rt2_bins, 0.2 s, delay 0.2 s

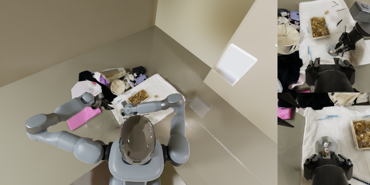R 439 124 23, 31 21 -93, 57 -82 1, 24. L 454 227 137, 27 -51 -82, -88 -47 0, 49. Camera -155 3 1297, 55 0 -83, 3 -100 2

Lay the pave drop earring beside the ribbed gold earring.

0 124 124 143 128 129 127 191 128 128 128 128 128 128 129
